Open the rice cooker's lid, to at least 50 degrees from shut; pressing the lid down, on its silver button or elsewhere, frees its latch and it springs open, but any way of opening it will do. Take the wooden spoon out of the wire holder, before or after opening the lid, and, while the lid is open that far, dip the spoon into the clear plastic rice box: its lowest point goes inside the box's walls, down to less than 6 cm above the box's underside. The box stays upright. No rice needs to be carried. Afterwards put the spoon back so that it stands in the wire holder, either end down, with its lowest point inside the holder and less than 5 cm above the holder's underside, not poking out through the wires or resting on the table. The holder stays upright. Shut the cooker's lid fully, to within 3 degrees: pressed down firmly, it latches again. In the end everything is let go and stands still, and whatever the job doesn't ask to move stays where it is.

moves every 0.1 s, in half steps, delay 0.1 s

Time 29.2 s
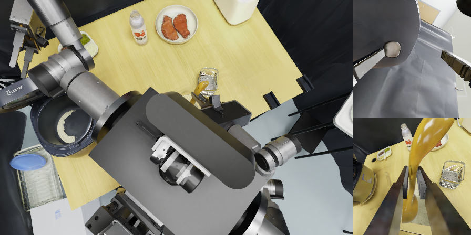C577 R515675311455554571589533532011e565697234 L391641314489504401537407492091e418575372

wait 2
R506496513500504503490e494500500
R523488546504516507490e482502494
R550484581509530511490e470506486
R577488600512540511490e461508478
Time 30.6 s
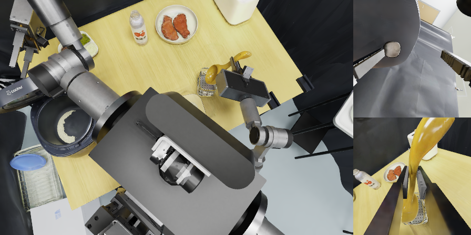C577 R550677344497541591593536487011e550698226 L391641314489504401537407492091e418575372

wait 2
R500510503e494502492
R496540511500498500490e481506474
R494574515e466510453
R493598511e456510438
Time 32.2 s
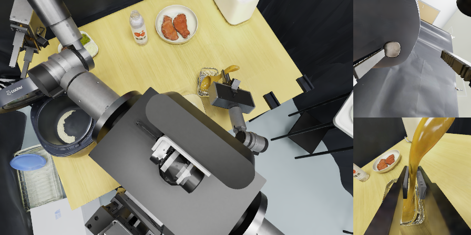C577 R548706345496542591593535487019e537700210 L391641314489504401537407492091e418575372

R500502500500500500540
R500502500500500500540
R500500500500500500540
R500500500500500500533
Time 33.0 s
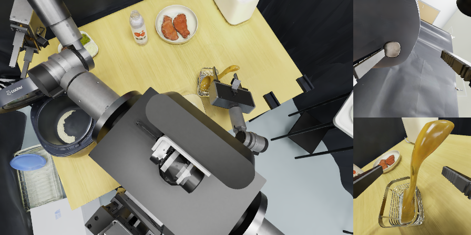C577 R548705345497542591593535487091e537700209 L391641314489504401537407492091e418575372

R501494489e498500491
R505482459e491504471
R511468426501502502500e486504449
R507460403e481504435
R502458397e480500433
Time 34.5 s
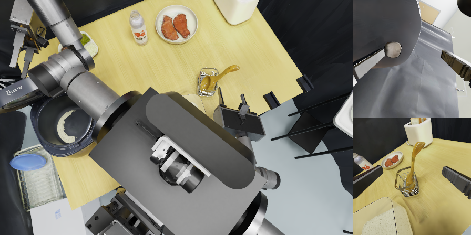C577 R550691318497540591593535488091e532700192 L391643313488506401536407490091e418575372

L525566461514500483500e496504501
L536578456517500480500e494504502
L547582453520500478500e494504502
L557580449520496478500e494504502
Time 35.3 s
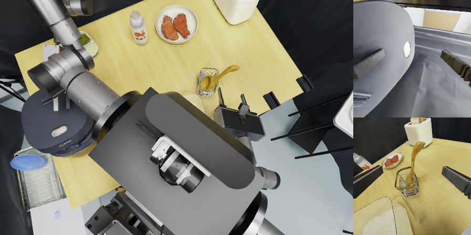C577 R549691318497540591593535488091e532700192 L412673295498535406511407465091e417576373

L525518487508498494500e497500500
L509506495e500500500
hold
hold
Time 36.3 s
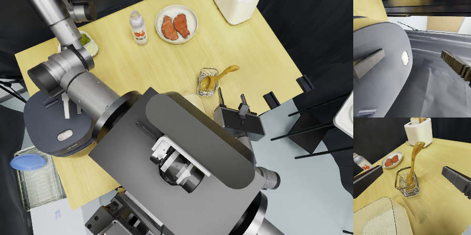C577 R549691318497540591593535488091e532700192 L416677292500538407507408462091e416579375

L500512497
L500512500
L500510500
L500508500
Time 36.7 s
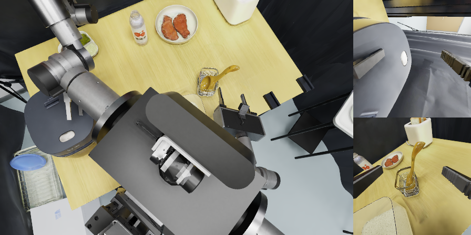C577 R549691318497540591593535488091e532700192 L416679292501537407507407463091e415581377

L500506500
L500506500
L500506500
L500506500
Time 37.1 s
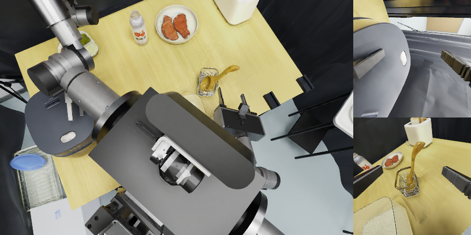C577 R549691318497540591593535488091e532700192 L416681292501537407508407463091e414583378

L500506500
L498506501
L498504501
hold
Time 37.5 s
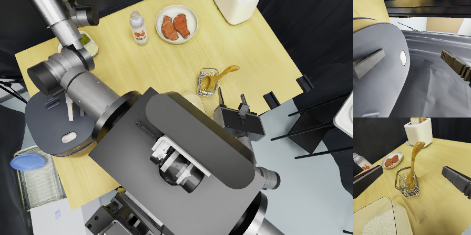C577 R549691318497540591593535488091e532700192 L416681292501537407508407463091e414583378

L500492500
L500484500
L498478501
L500474500
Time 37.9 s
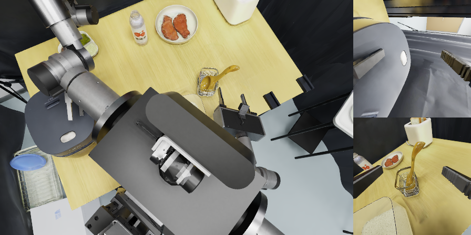C577 R549691318497540591593535488091e532700192 L416679292501538407507408463091e415581376

L500476500
L500488500
hold
Le490504501
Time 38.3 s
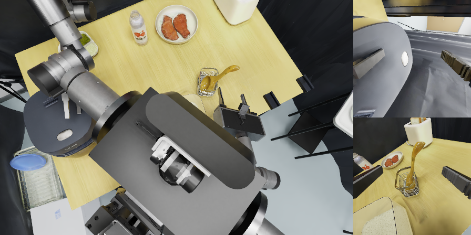C577 R549691318497540591593535488091e532700192 L416676292500538408508408462091e416577374

Le490504501
hold
hold
hold
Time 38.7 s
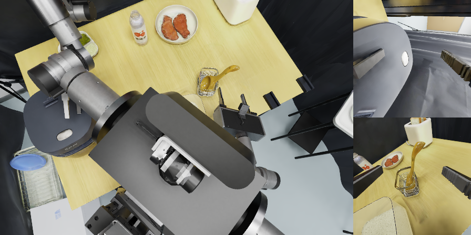C577 R549691318497540591593535488091e532700192 L416676292500538408507408462091e415578374

L498506501
L500512500
L500514500
L500514500
L500514500
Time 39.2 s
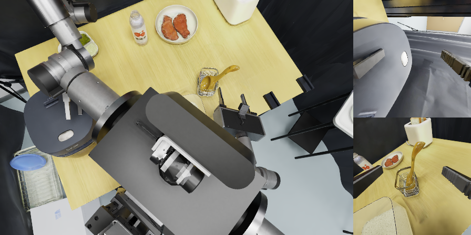C577 R549691318497540591593535488091e532700192 L416678292501538407507408463091e414580375

L500516500
L500512500
L500506500
L500506500
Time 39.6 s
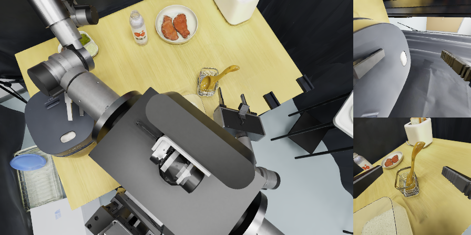C577 R549691318497540591593535488091e532700192 L416680292501537407507407463091e413583377

L498506501
L498506501
L500508500
L500508500
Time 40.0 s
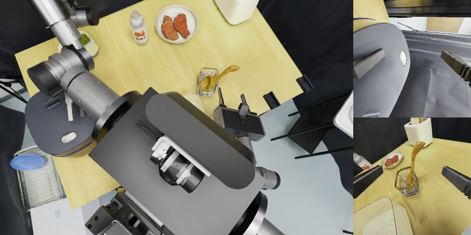C577 R549691318497540591593535488091e532700192 L416682292501537407507407463091e413584378

L498506501
L498504501
hold
L498494501
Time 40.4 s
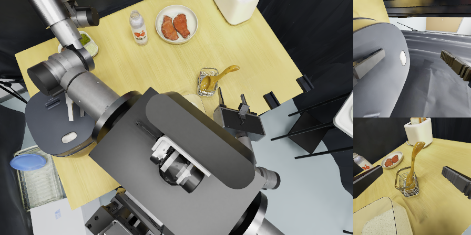C577 R549691318497540591593535488091e532700192 L416682291501537407507407464090e413584378

L498486501
L501478502
L500472500
L500474500
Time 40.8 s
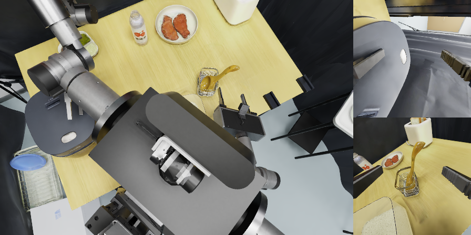C577 R549691318497540591593535488091e532700192 L415679293500538408507408462091e414581376

L500482500
L500494500
hold
hold
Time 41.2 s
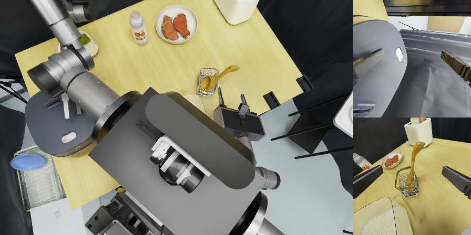C577 R549691318497540591593535488091e532700192 L415677293500539408507408461091e415577374

hold
L490492506497502503500e501502502
L463476521489506509500e503500500
L439454536483506517500e504498499
L432438544481506518500e507492496
L441438542483504517500e509492495
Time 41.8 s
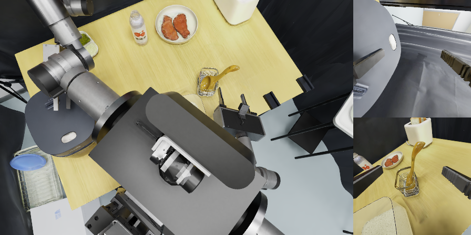C577 R549691318497540591593535488091e532700192 L405667299493527404515405472091e416577373

L464456528488502513500e506496498
L488484510497502505500e502498499
hold
hold
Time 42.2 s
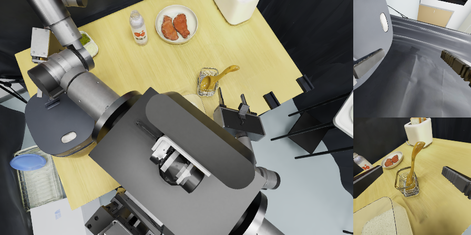C577 R549691318497540591593535488091e532700192 L400662303491523403520405476091e417576373

hold
hold
hold
hold
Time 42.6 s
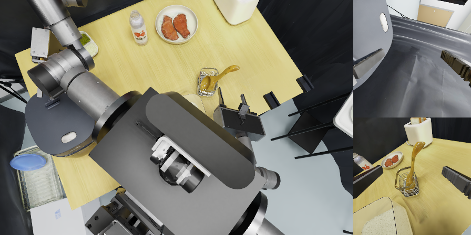C577 R549691318497540591593535488091e532700192 L400662303491523403520405476091e417576373

hold
hold
hold
hold
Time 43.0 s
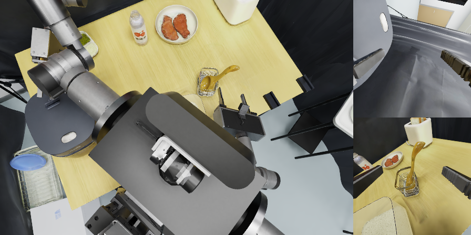C577 R549691318497540591593535488091e532700192 L400662303491523403520405476091e417576373

hold
hold
hold
hold
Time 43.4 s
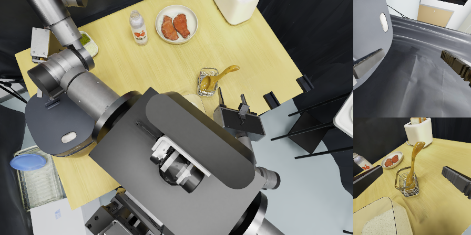C577 R549691318497540591593535488091e532700192 L400662303491523403520405476091e417576373

done
